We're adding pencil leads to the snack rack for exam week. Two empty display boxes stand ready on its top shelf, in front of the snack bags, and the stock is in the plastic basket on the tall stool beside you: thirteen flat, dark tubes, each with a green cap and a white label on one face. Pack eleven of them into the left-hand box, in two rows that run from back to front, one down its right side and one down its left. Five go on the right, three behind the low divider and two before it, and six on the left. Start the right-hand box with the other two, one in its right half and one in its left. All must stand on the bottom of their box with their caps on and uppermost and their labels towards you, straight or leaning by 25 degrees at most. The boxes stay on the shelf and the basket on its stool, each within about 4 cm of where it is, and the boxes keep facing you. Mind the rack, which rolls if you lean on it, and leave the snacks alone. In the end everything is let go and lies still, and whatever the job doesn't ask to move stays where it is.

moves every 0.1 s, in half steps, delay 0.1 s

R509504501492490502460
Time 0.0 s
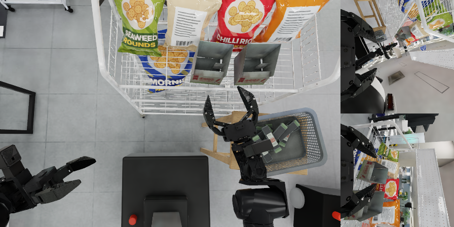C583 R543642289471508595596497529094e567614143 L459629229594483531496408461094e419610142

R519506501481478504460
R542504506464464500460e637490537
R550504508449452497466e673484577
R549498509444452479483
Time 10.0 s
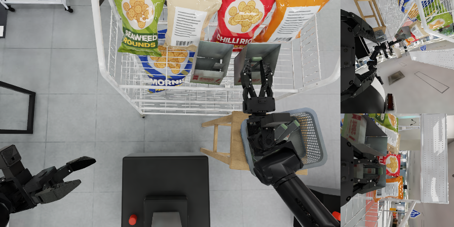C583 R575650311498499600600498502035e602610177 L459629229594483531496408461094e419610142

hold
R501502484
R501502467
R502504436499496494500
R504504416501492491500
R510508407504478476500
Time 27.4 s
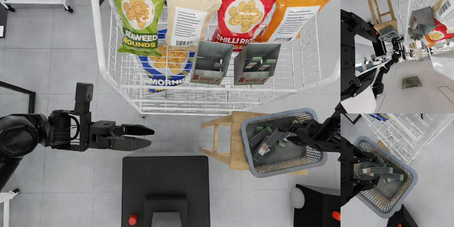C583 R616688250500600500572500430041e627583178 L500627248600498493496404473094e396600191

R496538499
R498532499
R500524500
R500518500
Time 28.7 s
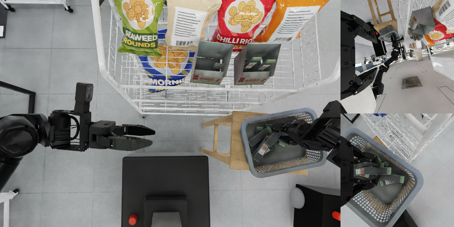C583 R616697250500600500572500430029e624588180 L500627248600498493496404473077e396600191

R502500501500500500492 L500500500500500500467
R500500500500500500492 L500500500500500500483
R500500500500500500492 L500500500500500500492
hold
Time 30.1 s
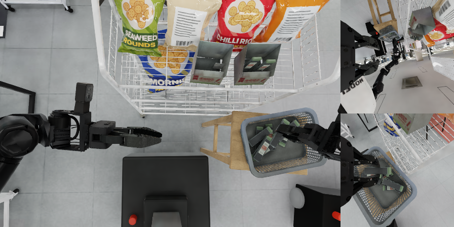C583 R607679252482597514585522452029e632573176 L500627248600498493496404473045e396600191

R411442541530456537490 L514502505
R402442547528464544490 L529504510
R398442547527468545490 L540504515
R392440538523472547490 L554508520
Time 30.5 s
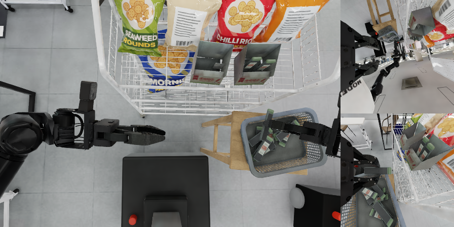C583 R584665261445580524581559491029e632573179 L505628250600499493497404473045e400602194

R390434534520474550490 L564510524
R392428528518478551490 L569510523
R393424522517478553490 L569508523
R397422512514478553490 L565506518
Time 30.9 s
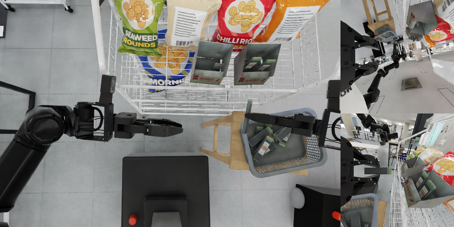C583 R562650266415549521552584513028e627582184 L518631255600499493497404473045e408607199

R398420508512480554490 L560504514
R407420502510482553490 L549502509
R412424498511482551490 L540500505
R440446500508488534490 L528500502
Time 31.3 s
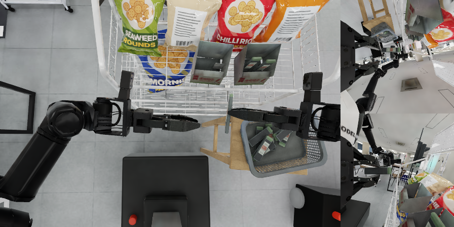C583 R542633266401511510513596525028e621590190 L527632257600499493497404473045e415609203

R461466500504492522490 L519500501
R487484501503496509490 L509500501
R494496501 L504498501
hold
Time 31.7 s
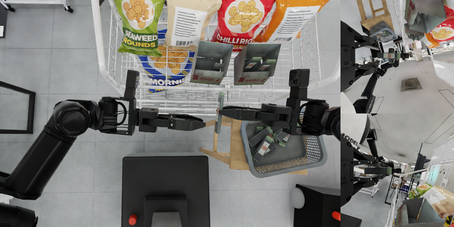C583 R537629265400501507503596527028e618593192 L529632257600499493497404473045e417610204

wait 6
L516500498502500501500
L530500499
L545496494504500501500
L552498494
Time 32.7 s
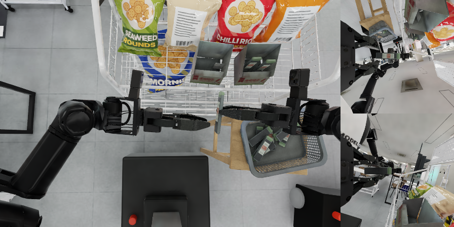C583 R537629265400502507503596527028e618593192 L534632258600500493498404472045e420611204

L541496494
L525500495
L509502501
L504500501
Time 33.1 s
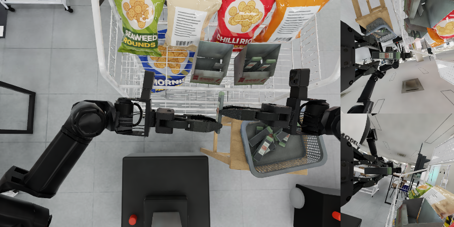C583 R537629265400502507503596527028e618593192 L541631257600500493497404471045e424612204

hold
hold
L500502500499500502475
L500502500499500502475
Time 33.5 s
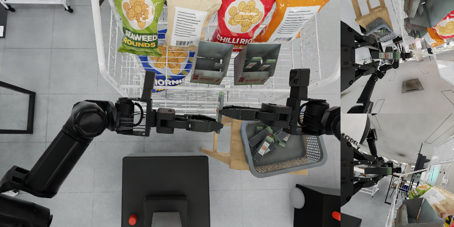C583 R537629265400502507503596527028e618593192 L541631257600500493498404471042e424612205

L500500500500500500480
L500500500500500500491
L498500499500500500491
L500500500500500500491
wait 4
R500500500500500500516
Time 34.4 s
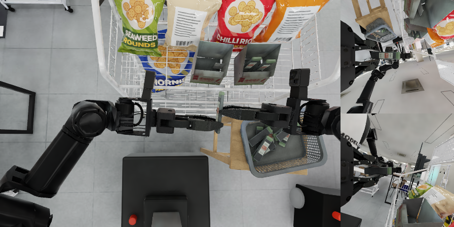C583 R537629265400502507504596527028e618593192 L541631257600500493498404471029e424612205

R500500500500500500516
R500500500500500500513
R500500500500500500506
hold
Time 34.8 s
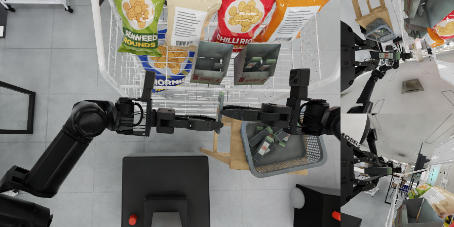C583 R537629265400502507504596527042e618593192 L541631257600500493498404471029e424612205

hold
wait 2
R508500503498504496500
R518498505496508492500
R529486517491514484500
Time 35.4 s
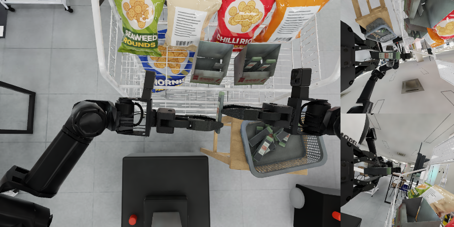C583 R538629266400503509506596526043e619592192 L541631257600500493498404471029e424612205

R533476530491520477500
R526464551492524473500 L494510508514496515490
R514464561489524470500 L489520519527492531490
R499466562486522471500 L480524533541488543490
